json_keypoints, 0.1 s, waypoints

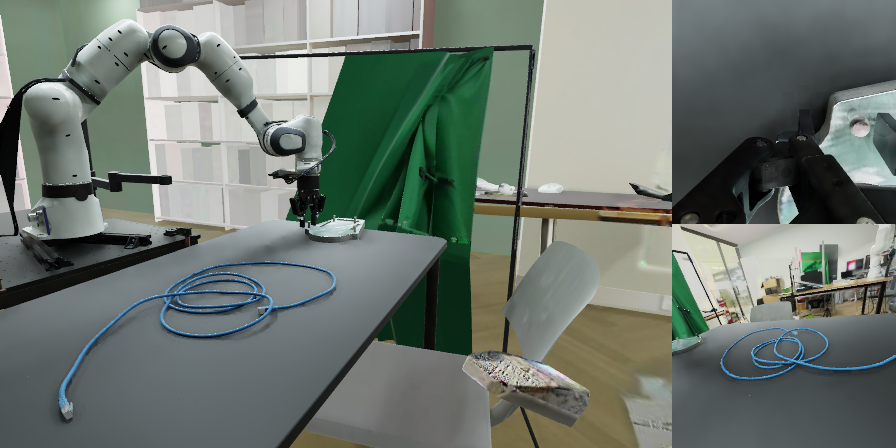R 418 529 39, -1 -2 -100, 29 96 -2, 44. Camera 1189 -631 354, -48 85 -22, 87 50 0
{"arm": {"points": [419.0, 531.1, 159.4, 409.0, 498.7, 39.9, 427.2, 559.9, 38.8]}}

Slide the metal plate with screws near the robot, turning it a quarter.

{"arm": {"points": [417.7, 534.1, 159.1, 409.0, 503.0, 39.1, 426.4, 564.8, 39.0]}}
